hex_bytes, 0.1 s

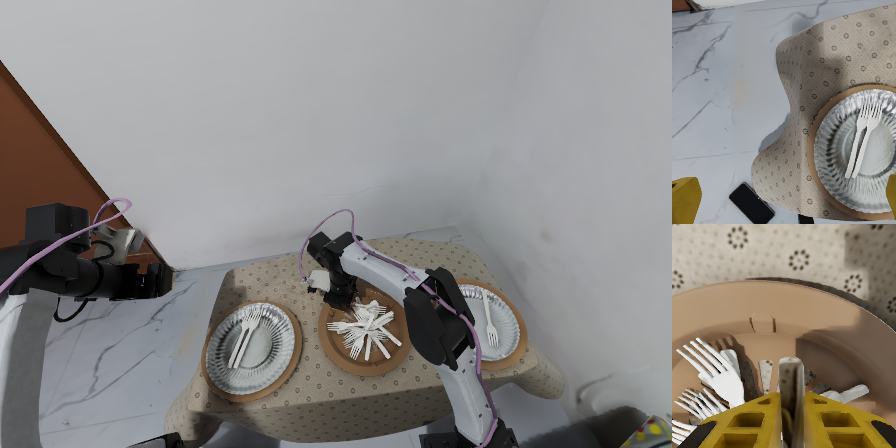R 2 733 389, -1 100 1, 32 -1 95, 10. L -403 492 305, -4 88 46, 100 1 8, 94. Camera 795, -1 73 69, 100 2 0

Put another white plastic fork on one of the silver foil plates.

8118117B47FB8117FBF26800800800800800800000
